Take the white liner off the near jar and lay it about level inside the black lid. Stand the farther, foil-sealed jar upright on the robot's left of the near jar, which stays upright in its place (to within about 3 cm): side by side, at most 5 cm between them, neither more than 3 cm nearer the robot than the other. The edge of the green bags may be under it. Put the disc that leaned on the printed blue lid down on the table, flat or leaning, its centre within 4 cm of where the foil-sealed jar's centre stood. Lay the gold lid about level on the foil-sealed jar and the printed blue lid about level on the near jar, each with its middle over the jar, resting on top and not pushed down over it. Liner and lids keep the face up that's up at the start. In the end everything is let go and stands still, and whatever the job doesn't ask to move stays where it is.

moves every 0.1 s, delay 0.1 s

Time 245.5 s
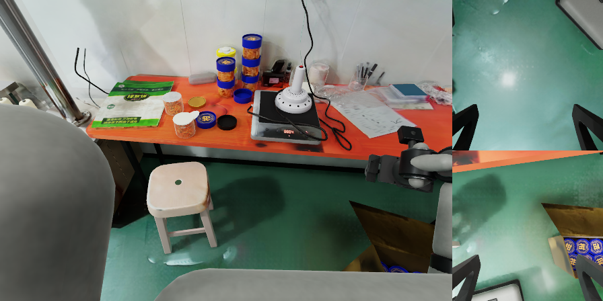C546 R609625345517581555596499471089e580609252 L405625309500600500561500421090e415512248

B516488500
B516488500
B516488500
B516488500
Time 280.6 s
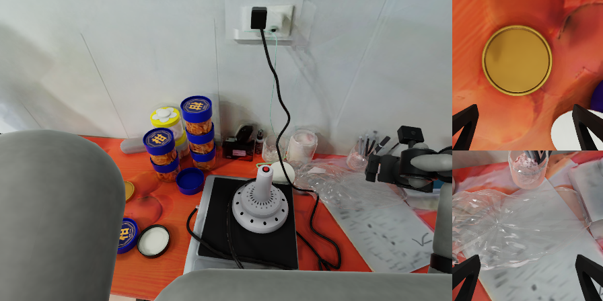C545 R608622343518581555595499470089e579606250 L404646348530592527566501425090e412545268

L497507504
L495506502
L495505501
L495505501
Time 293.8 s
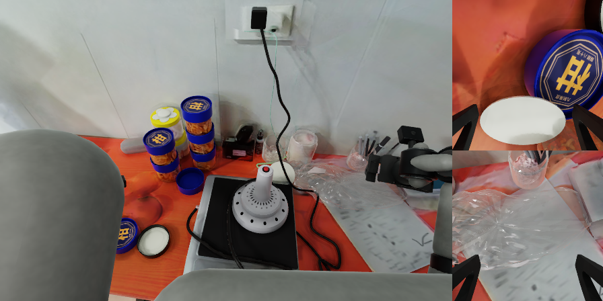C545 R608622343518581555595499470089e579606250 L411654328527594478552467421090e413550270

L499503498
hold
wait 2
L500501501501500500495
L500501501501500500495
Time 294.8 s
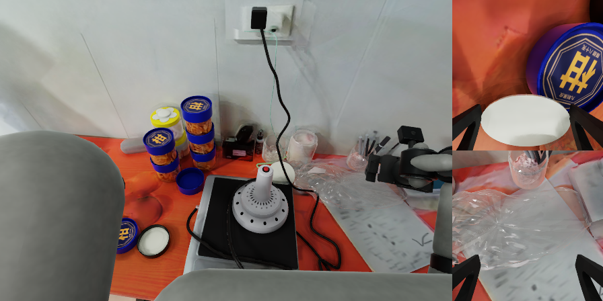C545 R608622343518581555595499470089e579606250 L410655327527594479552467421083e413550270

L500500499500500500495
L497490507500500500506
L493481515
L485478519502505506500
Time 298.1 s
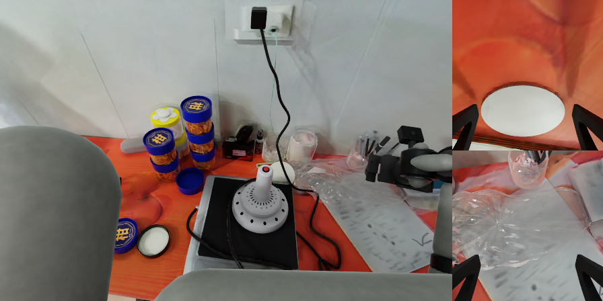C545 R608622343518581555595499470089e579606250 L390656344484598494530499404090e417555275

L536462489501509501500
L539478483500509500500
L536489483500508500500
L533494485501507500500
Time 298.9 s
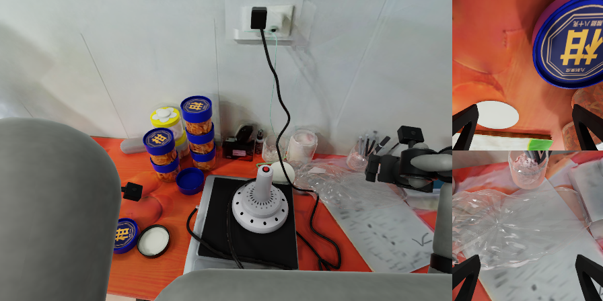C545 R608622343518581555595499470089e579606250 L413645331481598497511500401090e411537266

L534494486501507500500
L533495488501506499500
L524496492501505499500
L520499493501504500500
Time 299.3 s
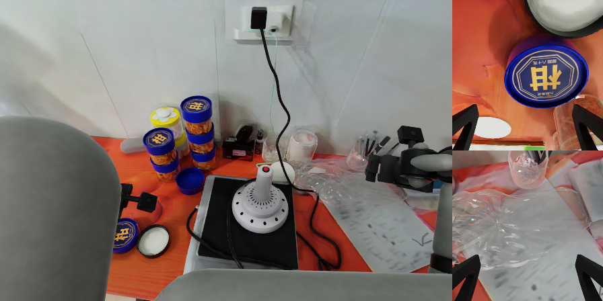C545 R608622343518581555595499470089e579606250 L424644325480598499503500400090e411536264

L518501492501504500500
L520502492500504499500
L518502494500503498500
L517502495
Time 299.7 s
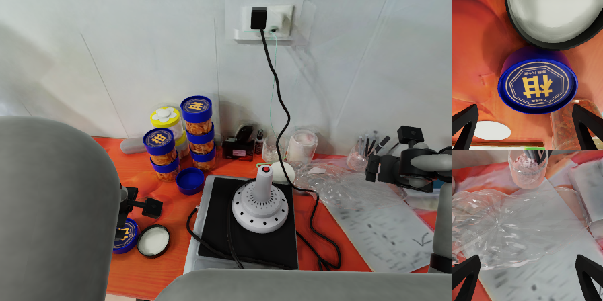C545 R608622343518581555595499470089e579606250 L427645323478598501499500400090e411536264

L517502494500503498500
L518502493500503499500
L517502493
L517502494500502498500
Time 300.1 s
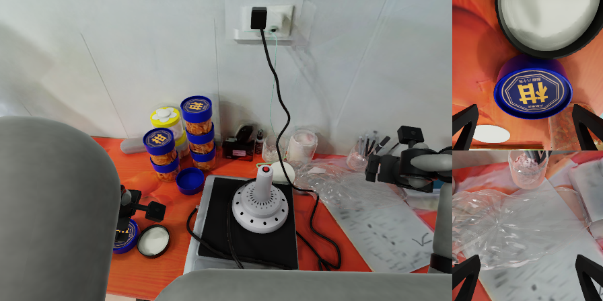C545 R608622343518581555595499470089e579606250 L429646322478597501497501400090e411537264

L514501496500502498500
L512500497
L511499497
L511499497
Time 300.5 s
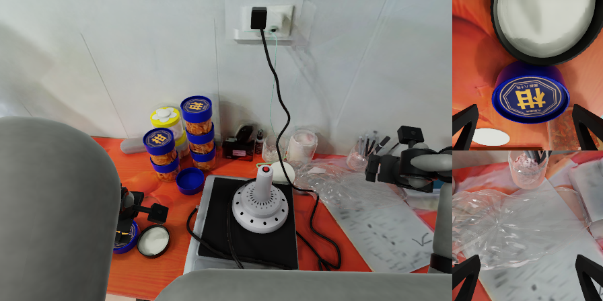C545 R608622343518581555595499470089e579606250 L430646321478598501497501400090e412537264

L511499497
L507499498
L503499499
L502499500
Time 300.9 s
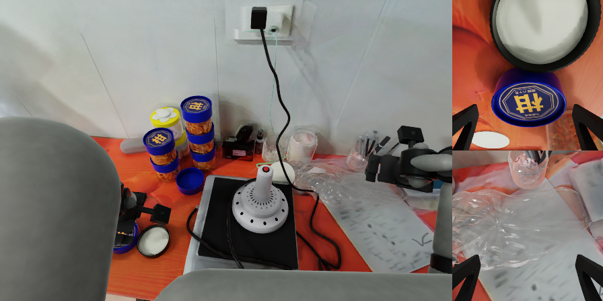C545 R608622343518581555595499470089e579606250 L432646320479598501496501400090e412537264

hold
hold
L502509498
L502517497
L501520495
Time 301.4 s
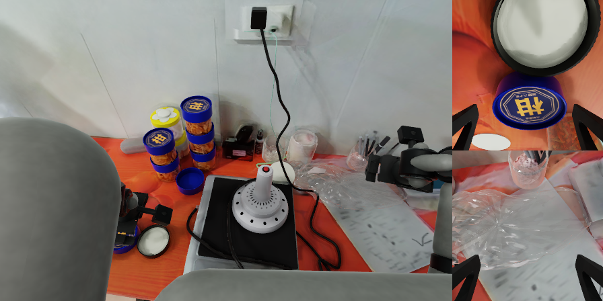C545 R608622343518581555595499470089e579606250 L435648320480598502495501400090e412539264

L491517497
L486513499
L486510501
L487509501
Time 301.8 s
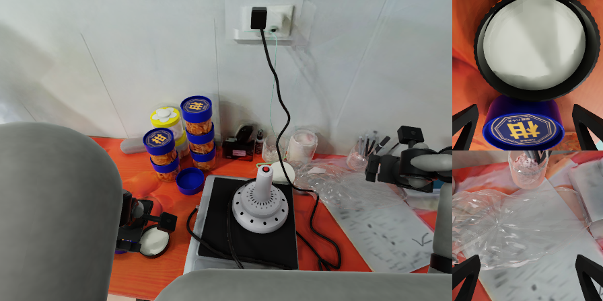C545 R608622343518581555595499470089e579606250 L435654318481598501495500400090e412543265

L489507502
L487505503
L485504503
L482503503
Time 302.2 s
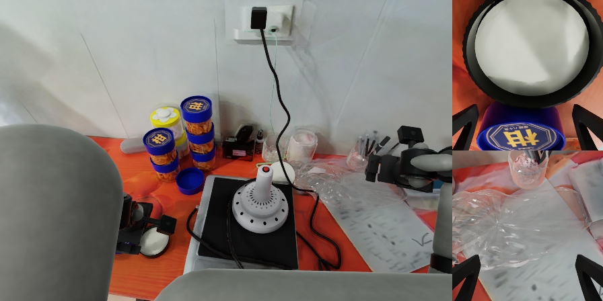C545 R608622343518581555595499470089e579606250 L435656318481598501495500400090e412544266

L485502501
L488501501
L489501501
L489500501
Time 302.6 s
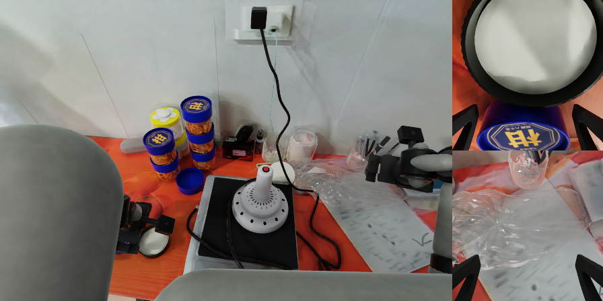C545 R608622343518581555595499470089e579606250 L434657319481598502494501400090e412545266

L489500501
L489500501
L491500501
L495500501
L497499500
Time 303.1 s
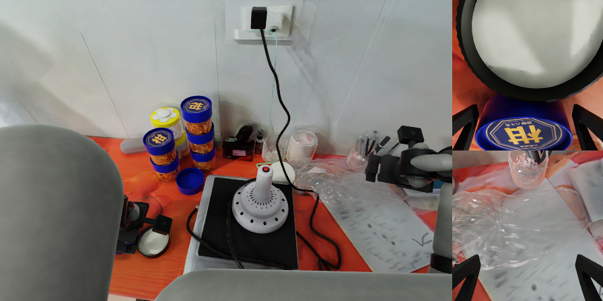C545 R608622343518581555595499470089e579606250 L431657319480598502495501400090e412544266

L499499500
hold
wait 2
L497499500
L495499500
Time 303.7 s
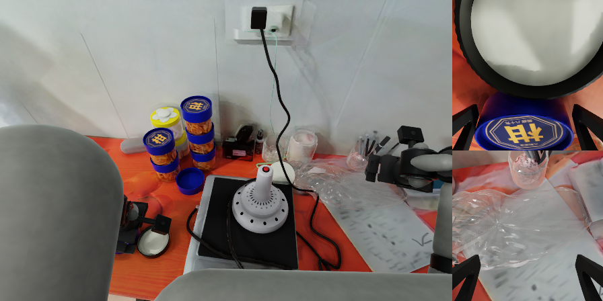C545 R608622343518581555595499470089e579606250 L431657319480598502495501400090e412544265

L492499501
L491499501
L494499500
L497499499
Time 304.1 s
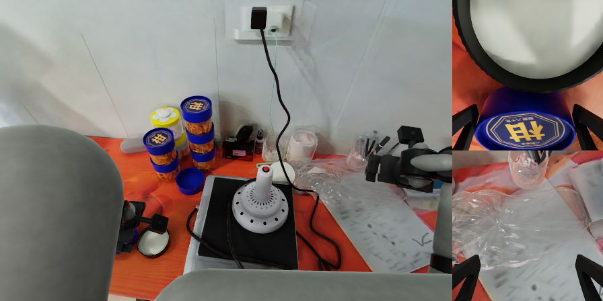C545 R608622343518581555595499470089e579606250 L428657320480598502495501400090e412544265

hold
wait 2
L497500499
L495500499
L493501499
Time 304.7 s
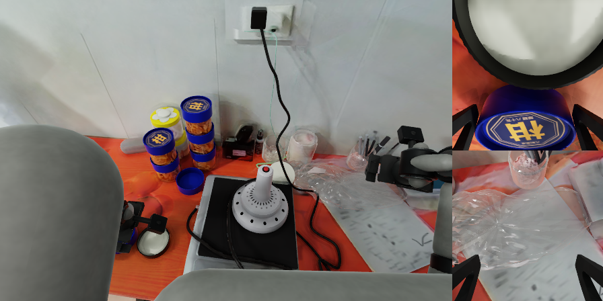C545 R608622343518581555595499470089e579606250 L428657320480598502495501400090e412543265

L492501499
L495501499
L498500499
hold
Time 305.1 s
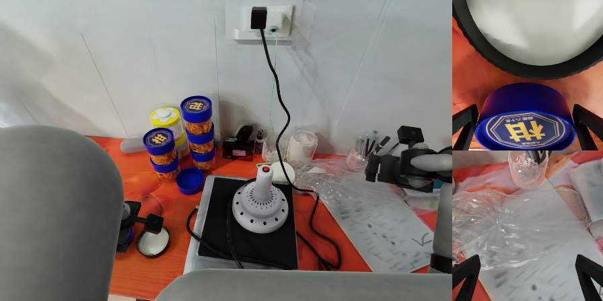C545 R608622343518581555595499470089e579606250 L425657320479598502495501400090e412543265

hold
L500500499500500500495
L501500499500500500495
L501500499500500500495
L500500499500500500506
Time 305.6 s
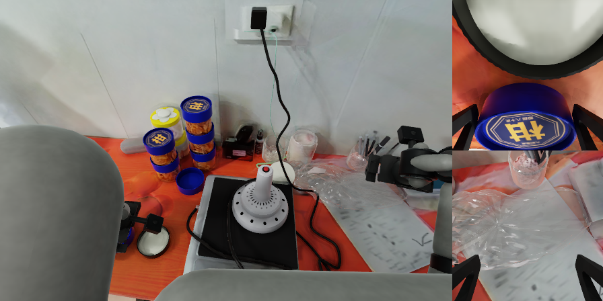C545 R608622343518581555595499470089e579606250 L425657320479598502495501400090e412543265

hold
L504487503
L507474506
L508454507
L509441507
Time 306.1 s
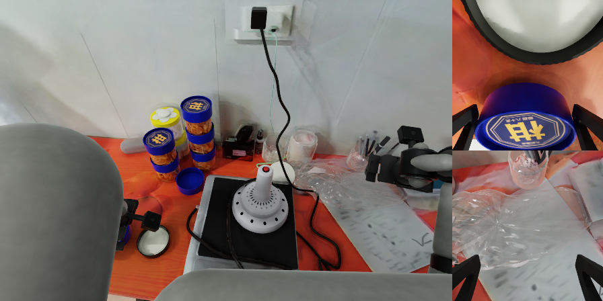C545 R608622343518581555595499470089e579606250 L425652320479598502496501400090e411539263

L496444494
L488450484
L483469475
L482483473
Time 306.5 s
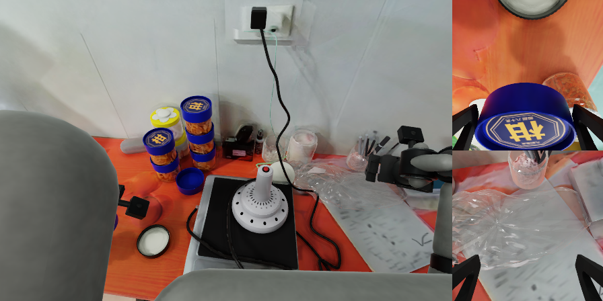C545 R608622343518581555595499470089e579606250 L420633317478598502496501400089e411523256

L484489475
L494493483
L497497490
L499502491501502498500
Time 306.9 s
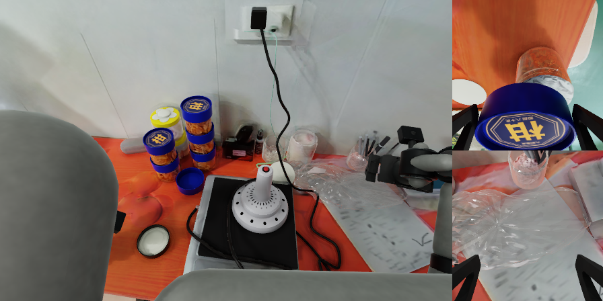C545 R608622343518581555595499470089e579606250 L412630308477597501496500400089e413514250

L495504487
L493504488
L491504489
L493502492
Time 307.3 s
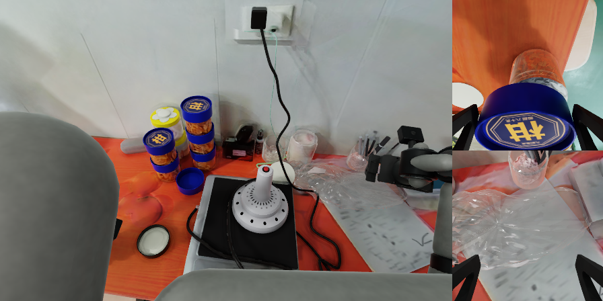C545 R608622343518581555595499470089e579606250 L411631305479598503495501400089e413513249

L497503496
L498505498
L498507499
L500508499
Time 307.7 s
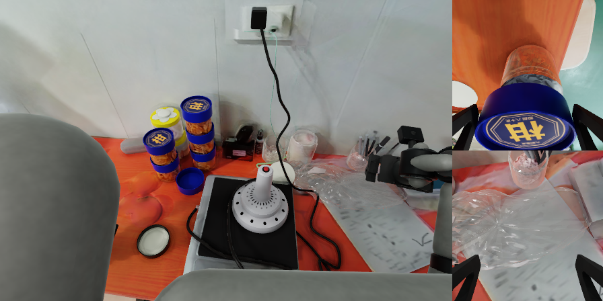C545 R608622343518581555595499470089e579606250 L409633303479598502495501400089e413513249

L501508500
L500505500
hold
L498499500
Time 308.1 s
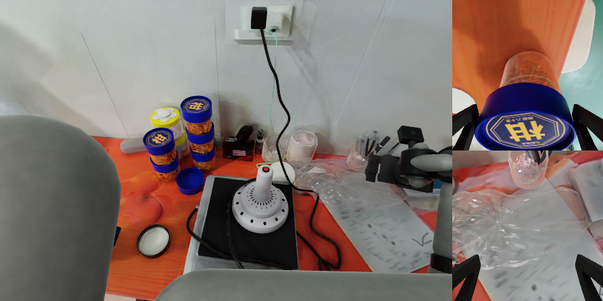C545 R608622343518581555595499470089e579606250 L410635303480598502495501400089e413515250

L498499500
hold
hold
hold
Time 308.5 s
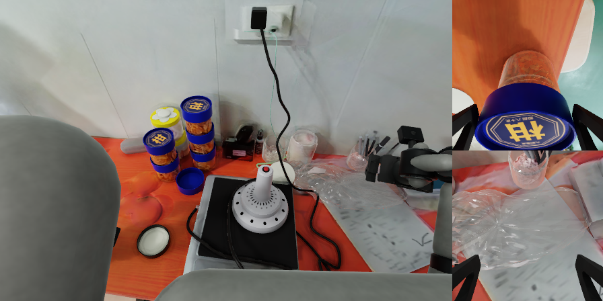C545 R608622343518581555595499470089e579606250 L409635303480598502495501400089e413515250

hold
L500499501500500500514
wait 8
L498501500
L497503500
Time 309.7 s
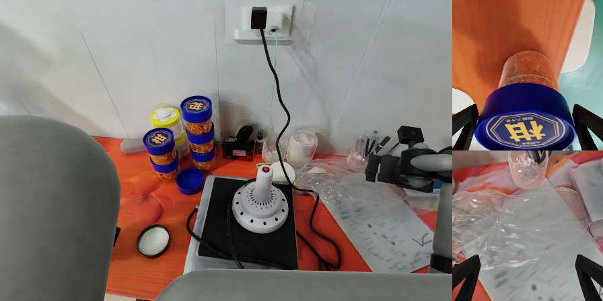C545 R608622343518581555595499470089e579606250 L409636303480598502495501400090e413515250

L500505499
L504506499
L505506499
L504505499
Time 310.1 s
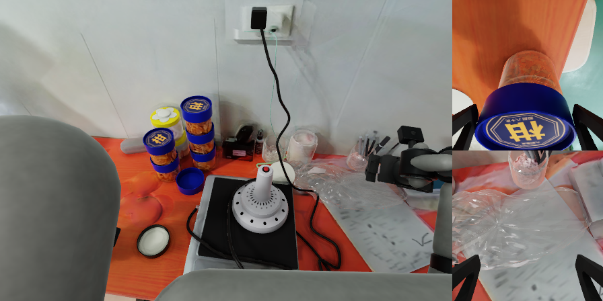C545 R608622343518581555595499470089e579606250 L409637303480598502495501400090e412516251

L504504499
L506503499
L505502500
L506502499
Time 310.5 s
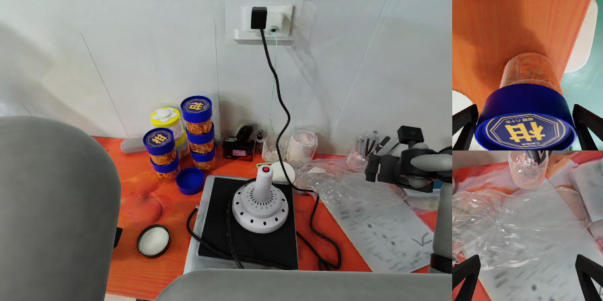C545 R608622343518581555595499470089e579606250 L409638303479598502496501400090e412517251

L506502499
L505501498
L505501498
L505501498
L505501499
L503500499
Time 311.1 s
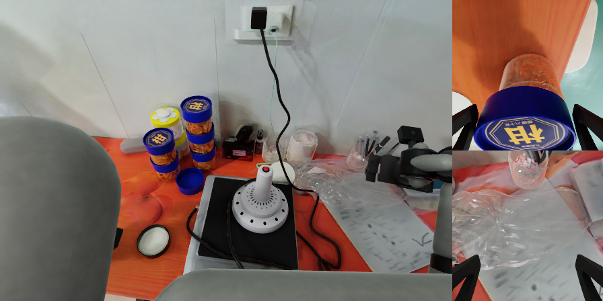C545 R608622343518581555595499470089e579606250 L409638303479598502496501400090e412517251

L503499500
L503499500
L504500500
L504500500
L503499500
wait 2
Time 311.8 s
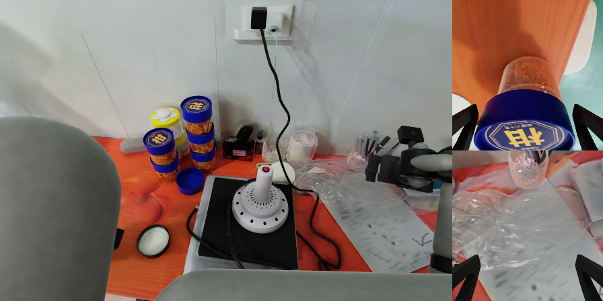C545 R608622343518581555595499470089e579606250 L410638303479598502495501400090e412517251

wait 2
L505492501
L510485501
L510469501
L506456500
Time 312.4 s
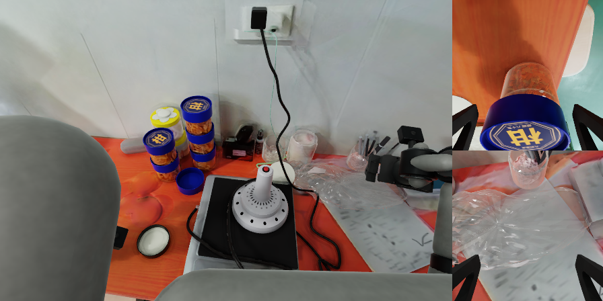C545 R608622343518581555595499470089e579606250 L414635303481598502495501400090e413515249

L505446501
L506444500
L503465500
L499487499
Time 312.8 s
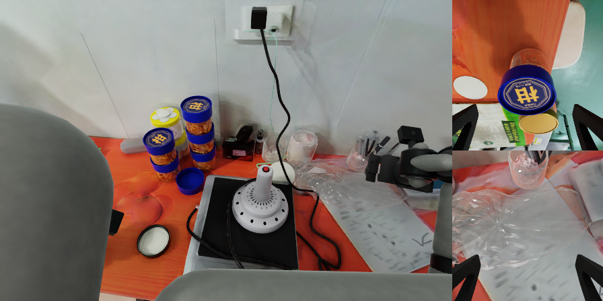C545 R608622343518581555595499470089e579606250 L417616303479598503494502400090e417504241

L499499497
hold
hold
hold
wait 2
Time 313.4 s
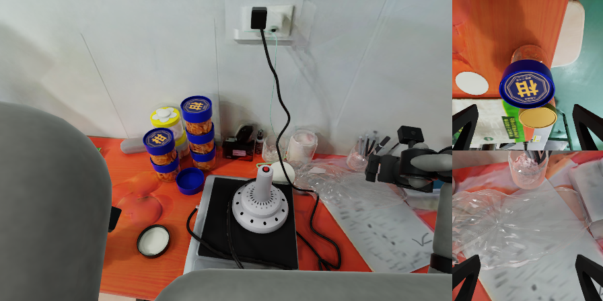C545 R608622343518581555595499470089e579606250 L417615303479598502495501400090e418502239

hold
hold
hold
hold
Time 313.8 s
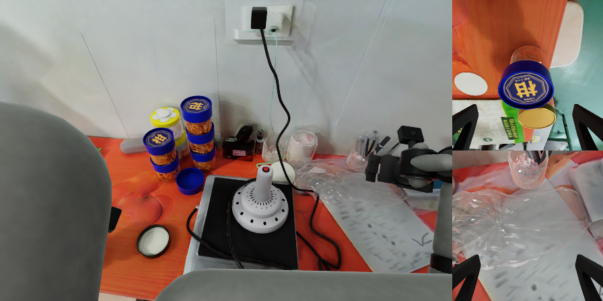C545 R608622343518581555595499470089e579606250 L417615302479598502495501400090e418502239

hold
hold
hold
hold
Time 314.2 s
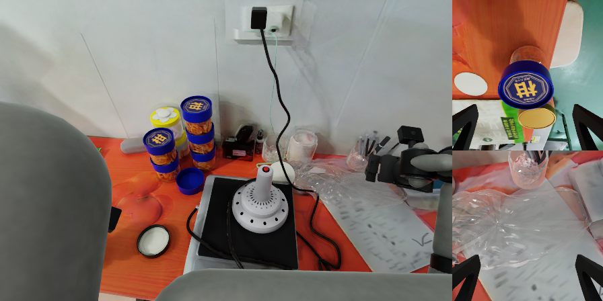C545 R608622343518581555595499470089e579606250 L417615302479598502495501400090e418502239

done
